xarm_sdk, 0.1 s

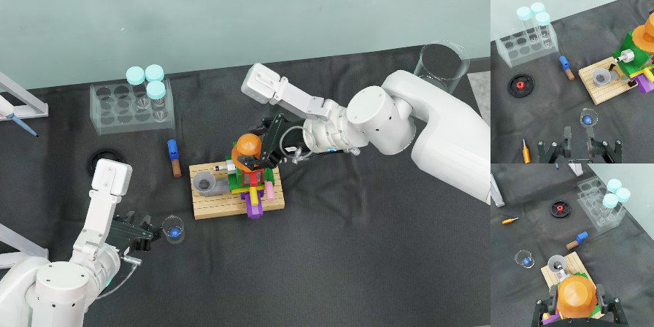R 552 7 196, 31 64 -70, 90 -43 0, 50. L 447 203 173, 66 -27 -71, -38 -92 -1, 19. Camera 86 69 1083, 44 -5 -90, -11 -99 0
right.set_servo_cartesian([551.9, 6.7, 196.2, 179.8, -45.5, 64.9])
right.set_gripper_position(606)
left.set_servo_cartesian([446.8, 203.4, 172.7, -179.5, -45.1, -22.7])
left.set_gripper_position(234)

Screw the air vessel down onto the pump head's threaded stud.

right.set_servo_cartesian([551.0, 8.2, 196.1, 179.9, -45.5, 64.9])
right.set_gripper_position(550)
left.set_servo_cartesian([446.7, 203.3, 172.6, -179.6, -45.1, -22.7])
left.set_gripper_position(229)
